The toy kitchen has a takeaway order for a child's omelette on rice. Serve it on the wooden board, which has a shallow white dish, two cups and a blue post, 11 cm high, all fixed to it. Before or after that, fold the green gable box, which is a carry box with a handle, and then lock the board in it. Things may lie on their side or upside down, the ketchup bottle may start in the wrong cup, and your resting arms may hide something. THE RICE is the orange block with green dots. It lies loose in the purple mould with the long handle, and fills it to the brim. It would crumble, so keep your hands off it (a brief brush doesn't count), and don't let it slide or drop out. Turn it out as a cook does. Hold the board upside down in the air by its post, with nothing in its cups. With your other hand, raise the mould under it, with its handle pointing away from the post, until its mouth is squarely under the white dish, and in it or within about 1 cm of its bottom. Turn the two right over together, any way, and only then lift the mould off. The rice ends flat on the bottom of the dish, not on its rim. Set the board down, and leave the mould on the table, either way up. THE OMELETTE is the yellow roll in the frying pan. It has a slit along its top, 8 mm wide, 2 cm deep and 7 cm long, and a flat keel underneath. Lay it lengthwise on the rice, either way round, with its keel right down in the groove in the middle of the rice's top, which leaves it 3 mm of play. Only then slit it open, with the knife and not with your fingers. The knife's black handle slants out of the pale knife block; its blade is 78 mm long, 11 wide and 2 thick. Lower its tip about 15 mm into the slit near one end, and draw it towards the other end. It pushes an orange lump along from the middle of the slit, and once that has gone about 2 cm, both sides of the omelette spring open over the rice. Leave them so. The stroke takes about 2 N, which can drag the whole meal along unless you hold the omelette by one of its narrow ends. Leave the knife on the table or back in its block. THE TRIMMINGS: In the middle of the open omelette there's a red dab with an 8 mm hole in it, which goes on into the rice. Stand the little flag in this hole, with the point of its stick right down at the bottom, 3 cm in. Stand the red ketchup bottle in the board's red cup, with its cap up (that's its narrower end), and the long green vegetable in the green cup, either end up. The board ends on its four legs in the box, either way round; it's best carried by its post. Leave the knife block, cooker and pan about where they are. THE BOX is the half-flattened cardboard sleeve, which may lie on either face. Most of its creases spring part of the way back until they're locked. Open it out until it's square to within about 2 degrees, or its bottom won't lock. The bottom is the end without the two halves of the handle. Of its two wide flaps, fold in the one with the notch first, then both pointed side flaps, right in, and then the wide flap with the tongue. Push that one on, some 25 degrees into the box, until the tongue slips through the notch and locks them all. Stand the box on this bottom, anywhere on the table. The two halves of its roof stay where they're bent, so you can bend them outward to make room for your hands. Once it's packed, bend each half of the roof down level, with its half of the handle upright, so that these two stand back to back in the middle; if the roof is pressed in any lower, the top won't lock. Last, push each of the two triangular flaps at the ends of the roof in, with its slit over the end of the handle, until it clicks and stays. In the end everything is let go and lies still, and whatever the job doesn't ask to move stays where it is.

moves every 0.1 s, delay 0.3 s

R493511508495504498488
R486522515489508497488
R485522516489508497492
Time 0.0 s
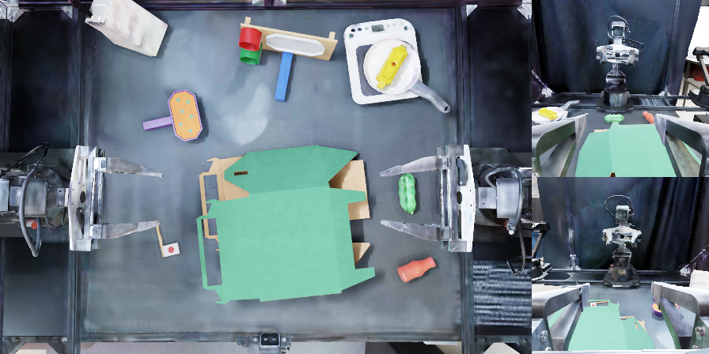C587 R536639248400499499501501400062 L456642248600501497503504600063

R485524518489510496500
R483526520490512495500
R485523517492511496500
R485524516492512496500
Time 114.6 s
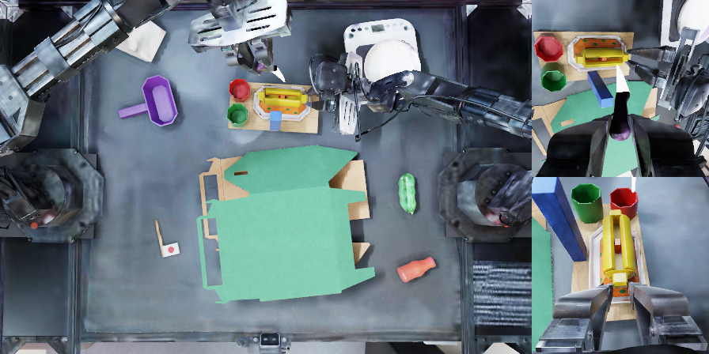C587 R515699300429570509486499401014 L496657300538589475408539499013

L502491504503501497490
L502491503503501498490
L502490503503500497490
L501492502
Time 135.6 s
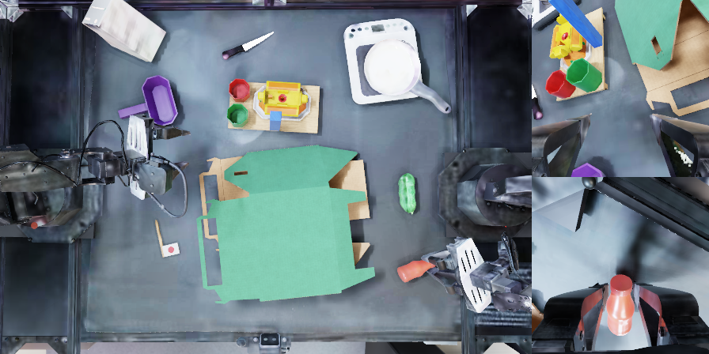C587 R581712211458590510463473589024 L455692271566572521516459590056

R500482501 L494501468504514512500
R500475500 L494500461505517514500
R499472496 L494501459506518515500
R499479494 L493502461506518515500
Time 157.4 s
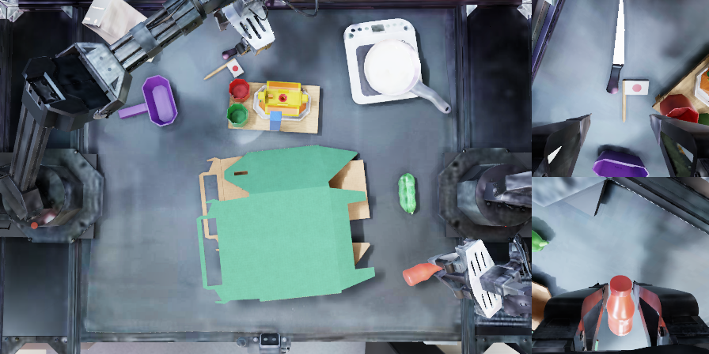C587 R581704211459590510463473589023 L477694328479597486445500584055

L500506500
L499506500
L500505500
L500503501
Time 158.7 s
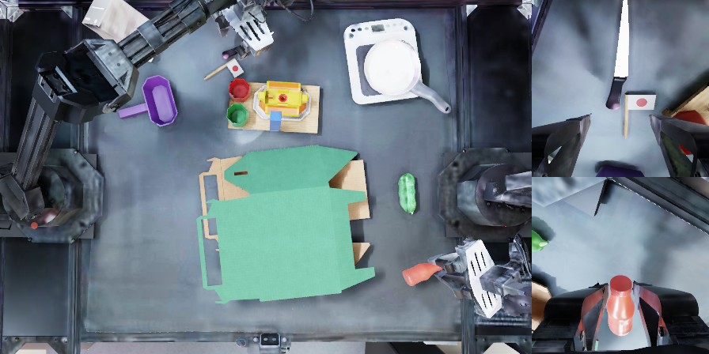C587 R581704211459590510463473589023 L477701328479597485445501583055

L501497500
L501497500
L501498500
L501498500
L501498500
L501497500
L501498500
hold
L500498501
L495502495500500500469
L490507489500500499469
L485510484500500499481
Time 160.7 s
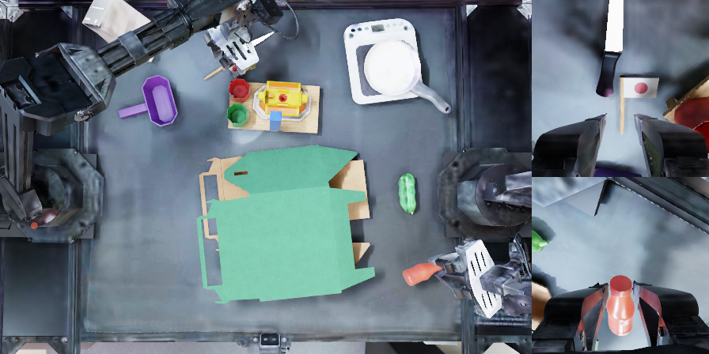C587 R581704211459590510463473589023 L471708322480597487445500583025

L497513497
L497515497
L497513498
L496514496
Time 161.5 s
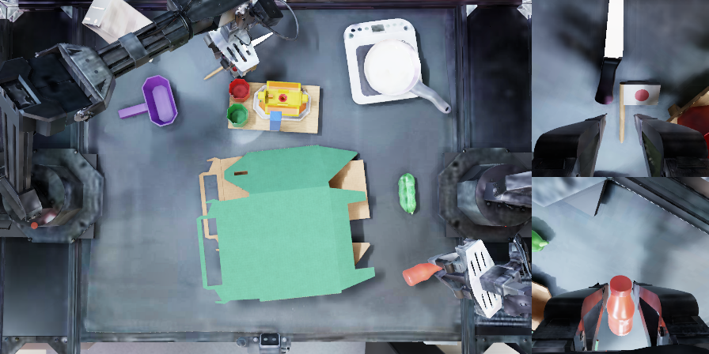C587 R581704211459590510463473589023 L471710322482598488445500583025

L496516496498500502500
L496515497498500502475
L496513496497500503475
L496512497498500503488
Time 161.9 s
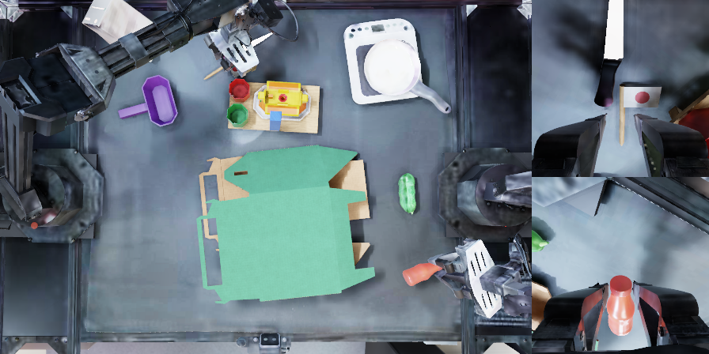C587 R581704211459590510463473589023 L471711322483598488445500583025

L496512496498500503500
L497512497498500502500
L497509498
L498507498
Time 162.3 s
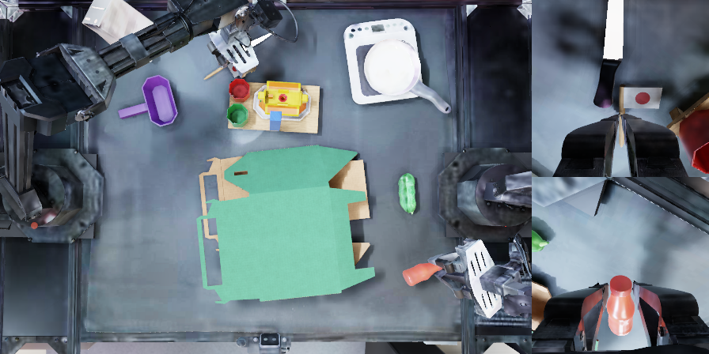C587 R581704211459590510463473589023 L471712322482598488445500583000

L497507498
L497507498
L497506499
L497506499
L497507499
L497506499
L497506499
L497506499
L497506499
L496507498
L497506499
L498507499
L497507498
L497501498
L497495499
L504494498
L512494497
L518495501
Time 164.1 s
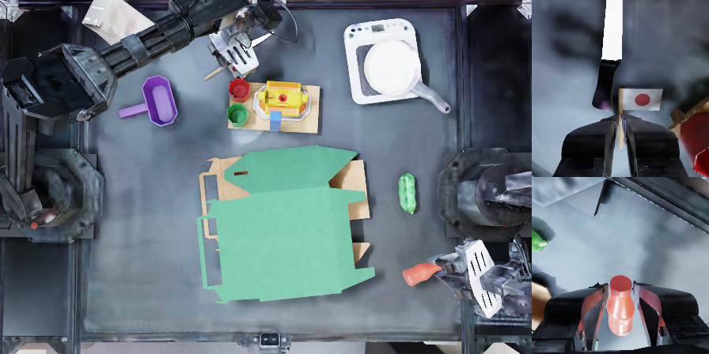C587 R581704211459590510463473589023 L471712322481597488445500583000

L519495502500499499500
L516496504
L510496504
L506495504501499499540
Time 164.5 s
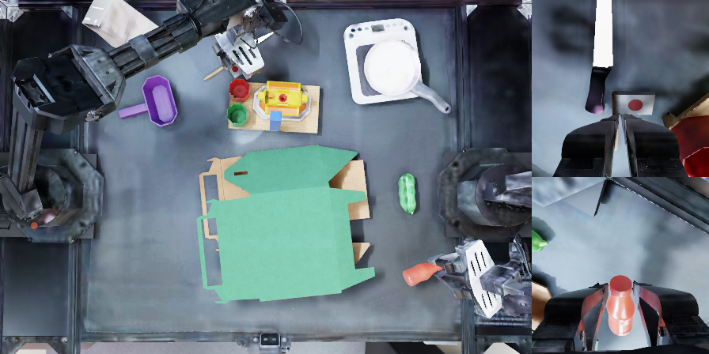C587 R581704211459590510463473589023 L474712321480597486445501583000

L504495503501500499540
L503495502501500499540
L502495501501500500525
L502495501501500499512
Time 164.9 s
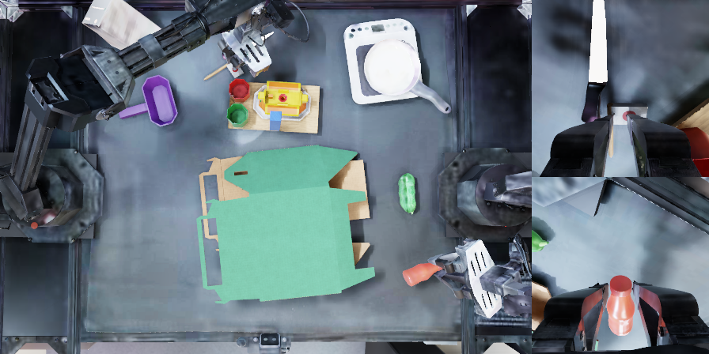C587 R581704211459590510463473589023 L477712322480597485444501583030

L503495502
L502496502
L502496501
L501497501
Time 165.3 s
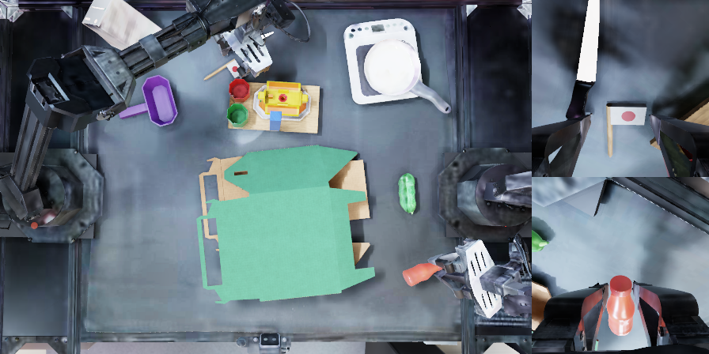C587 R581704211459590510463473589023 L477712322480597485444501583055

L501500501
L501503501
L500504501
L500505500
L499506499
L499507499
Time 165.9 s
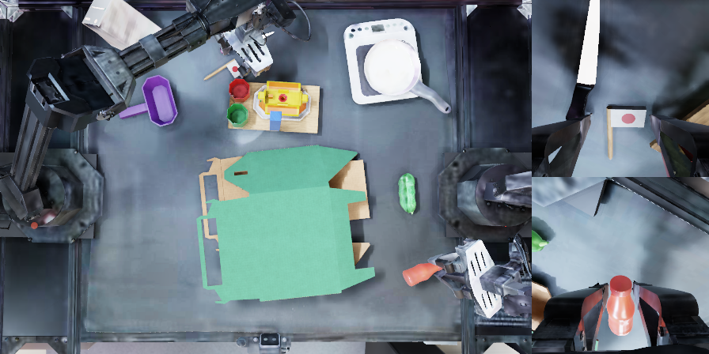C587 R581704211459590510463473589023 L478712322481597486444501583055

L498508498
L497509498
L497510498
L496510497
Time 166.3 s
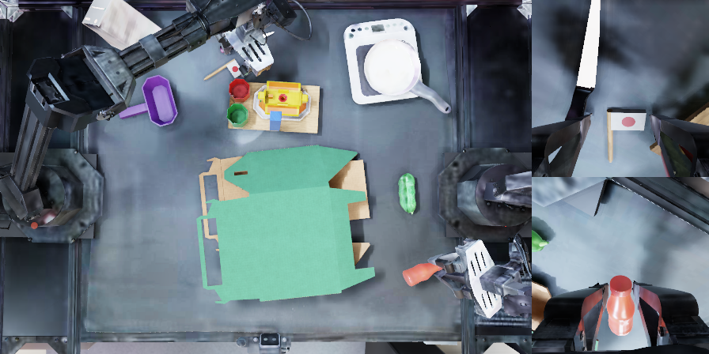C587 R581704211459590510463473589023 L478712323482598487444501583055

L496508497
L496508497
L496508497
L496508497
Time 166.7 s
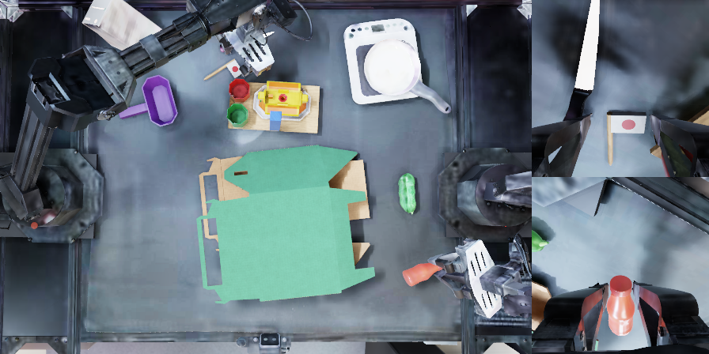C587 R581704211459590510463473589023 L479713323483598487444501583055

L496506498
L498504498
L498504499
L498503499
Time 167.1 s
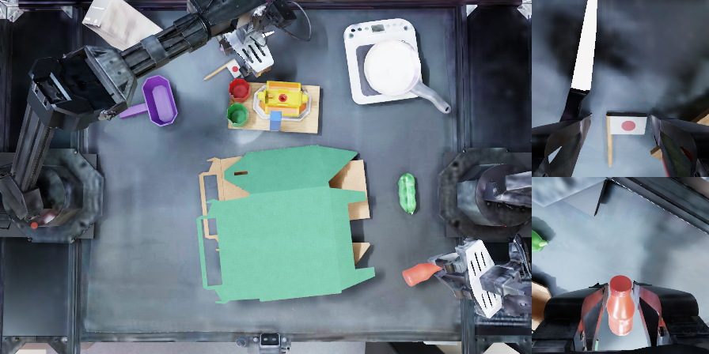C587 R581704211459590510463473589023 L478713322482597487444501583055

L498503499
L498503499
L498502500
L498502499
L498503499
L498502499
L498502499
L498502499
L498502499
L498503499
L498502497
L497501494
L496501495499500501473
L497502496499500501473
L499499496499500501484
L500498497499500500491
L500499497499500500491
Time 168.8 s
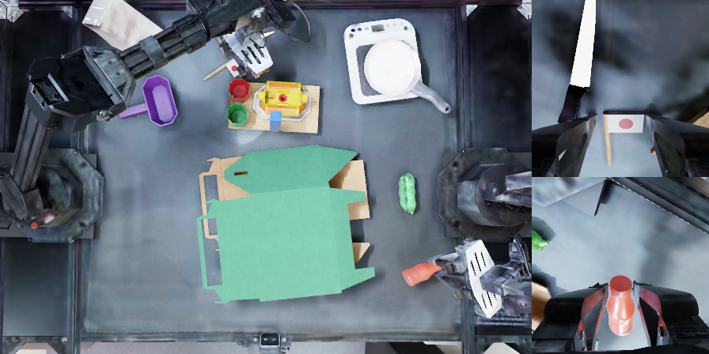C587 R581704211459590510463473589023 L477713322481597487444500583038

L500499498499500500491
L499499498
L499499498
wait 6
L500483499
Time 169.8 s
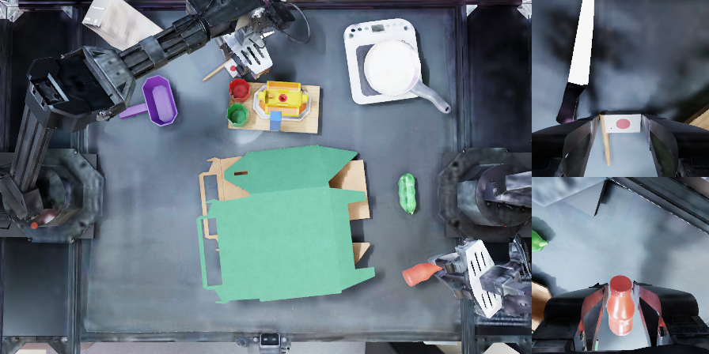C587 R581704211459590510463473589023 L477713321481597486443501583038

L500468499
L505455498501505493490
L512446498502509484490
L515450497501512479490
L514459495501512478490
L512467495500512479490
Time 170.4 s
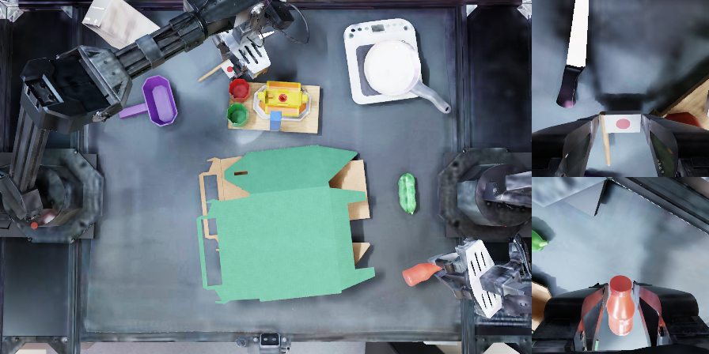C587 R581704211459590510463473589023 L477705319484597484448505585038

L512468497500511478490
L511470498500511478490
L512470497500511478490
L512472497500511478490
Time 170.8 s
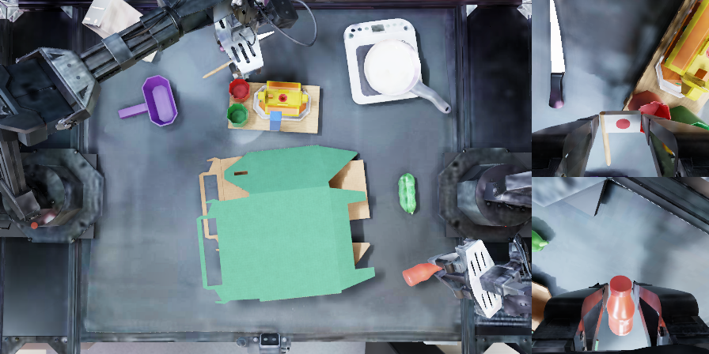C587 R581704211459590510463473589023 L481696315504598482465518592038

L512473496500512478490
L512474496500511478490
L512474495500511479490
L512475496500511479490
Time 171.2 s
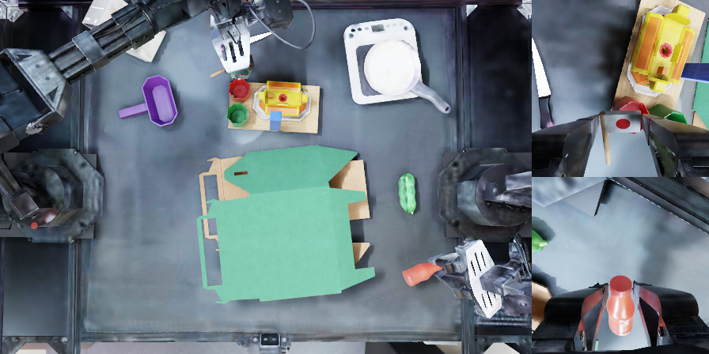C587 R581704211459590510463473589023 L485690312524594477485526595038

L512475495500511478490
L511476496499511478490
L511477496499511479490
L511477496499511479490
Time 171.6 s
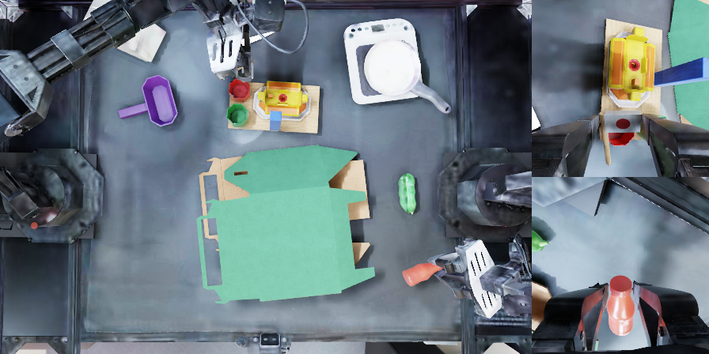C587 R581704211459590510463473589023 L488685310539588471504529596038

L511477495499511479490
L510477494498511479490
L510478494498511479490
L510481494498511479490
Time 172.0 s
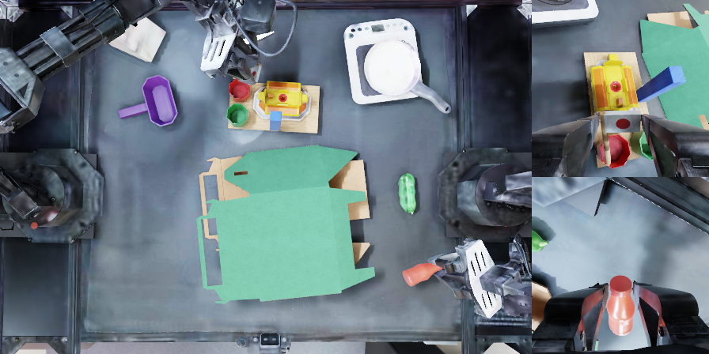C587 R581704211459590510463473589023 L491681307553576462526528592038

L511486493498512480490
L511490493497512480490
L510490494496512480490
L510491495496511480490
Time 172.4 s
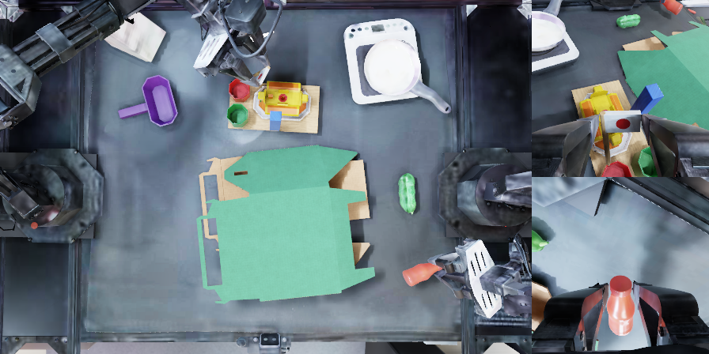C587 R581704211459590510463473589023 L494674303563561452546520587038

L511491496497512480490
L512493496498512480490
L511495495498512480490
L509501499498508485490
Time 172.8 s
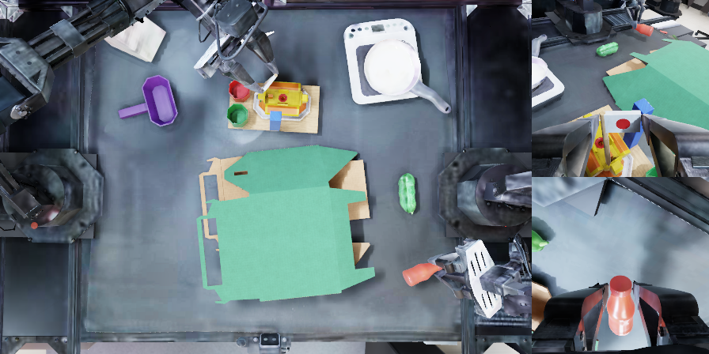C587 R581704211459590510463473589023 L498673299566542438564510576038

L506506500499504491490
L505507501500502495490
L504506502500501496490
L504505502500501496490
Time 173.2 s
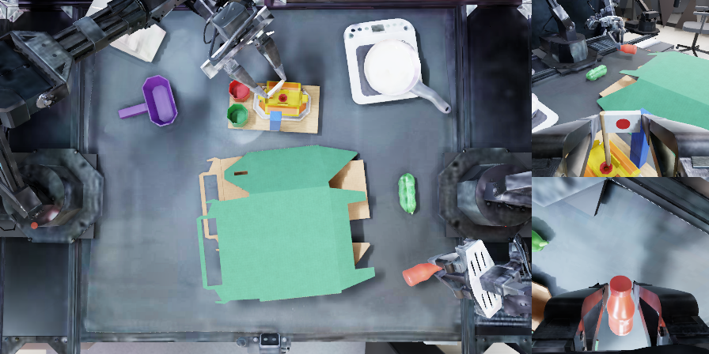C587 R581704211459590510463473589023 L500674297565530430573500568038

L504504502500501496490
L503504502500501497490
L504504502500500497490
L503501502
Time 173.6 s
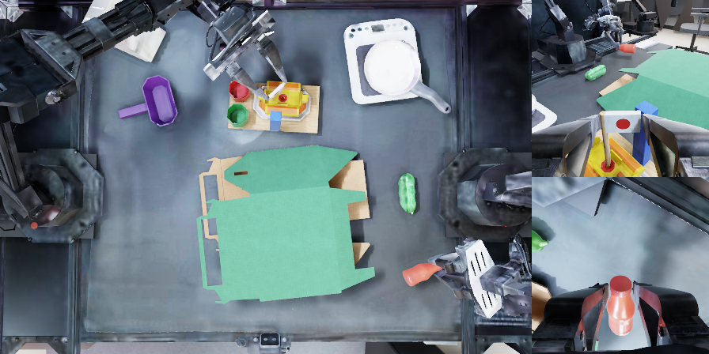C587 R581704211459590510463473589023 L500677297565529429574498567038

L503499502
L503497502
L503498502
L502497501
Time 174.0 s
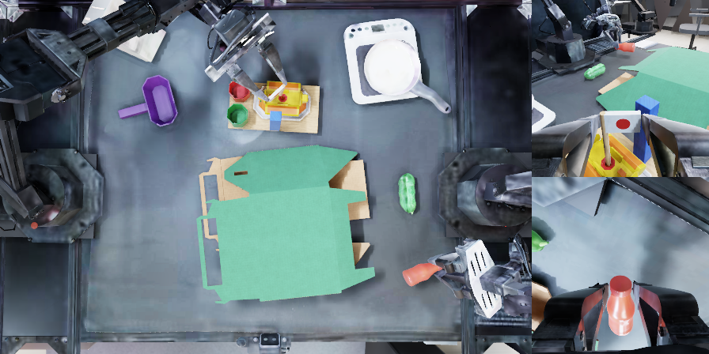C587 R581704211459590510463473589023 L500679297565528429574498567038

L501497502
L501498501
hold
hold
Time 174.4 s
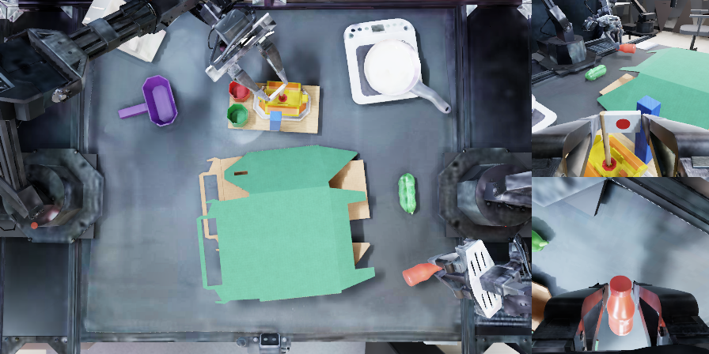C587 R581704211459590510463473589023 L501679297565527429574497567038

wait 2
L500501500499500499490
L499502500498500499490
L499502499497500498490
L499502500497500498490
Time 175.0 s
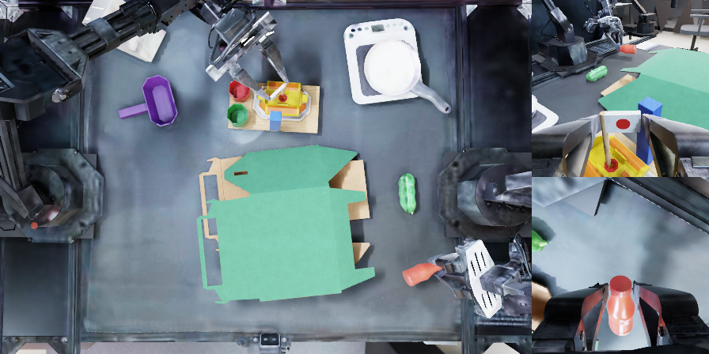C587 R581704211459590510463473589023 L501679298566526429574496567038

L498503501
L498505500
L498506500
L498506501
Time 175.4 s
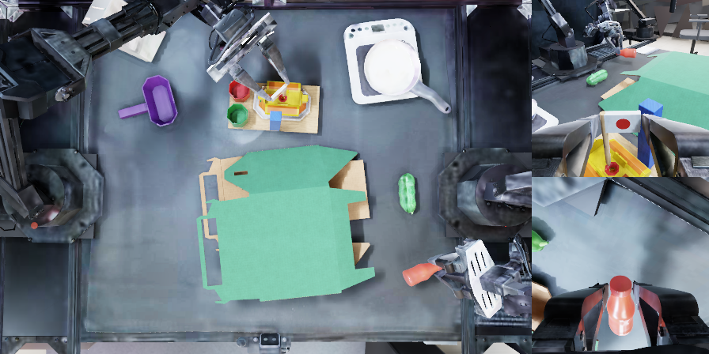C587 R581704211459590510463473589023 L501679297566523428574496567038

L498504501
L498504501
L498502501
L498502501
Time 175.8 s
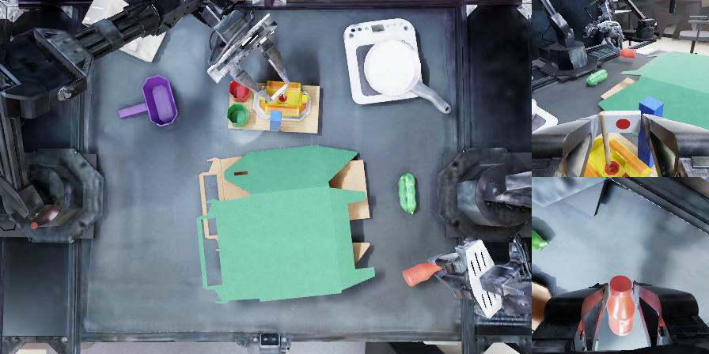C587 R581704211459590510463473589023 L501680297566523428574496567038

L498502501
L498502501
L498501501
L498501501
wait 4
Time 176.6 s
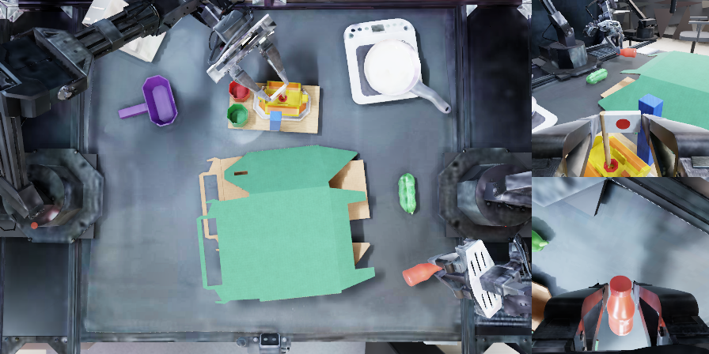C587 R581704211459590510463473589023 L501680297566523428574497567038

L500503500
L500503500
L500505500
L500507500
L500508500
L500508500
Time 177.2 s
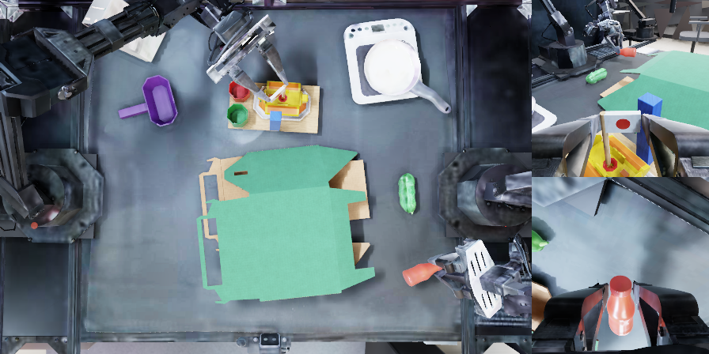C587 R581704211459590510463473589023 L501681297566523428574496567038

L500508500
L500507500
L500508501
L501508501
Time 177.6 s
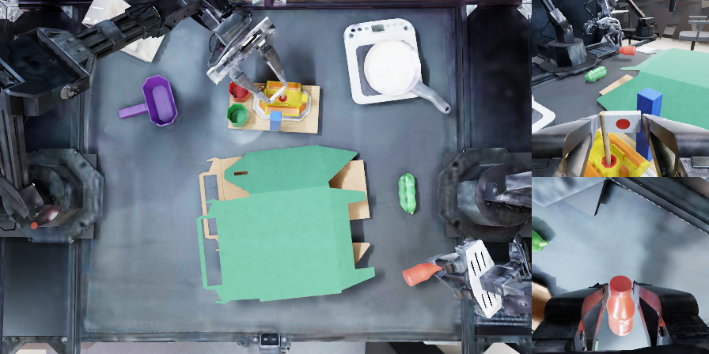C587 R581704211459590510463473589023 L501683297566522428574496567038

L500508500
L500507501
L501505501
L500504500
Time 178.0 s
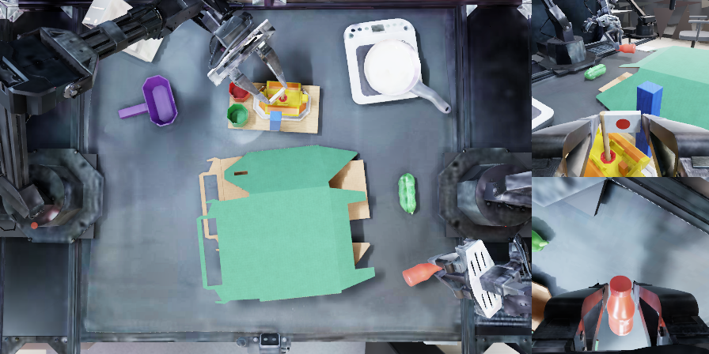C587 R581704211459590510463473589023 L501685297566522428574497567038

hold
hold
hold
hold
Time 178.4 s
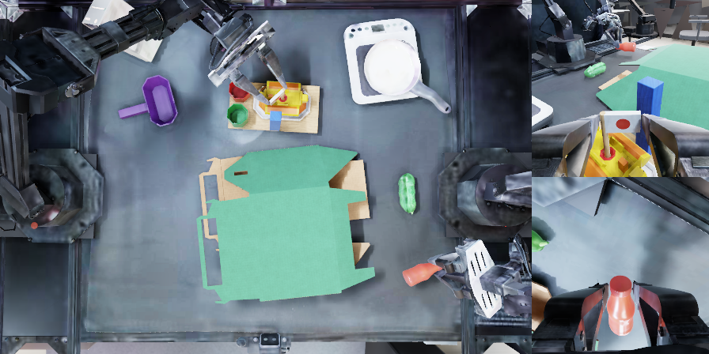C587 R581704211459590510463473589023 L501686297566522428574497567038

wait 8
L500502501
L500504501
L500506500
L501505501
L501505501
L501505501
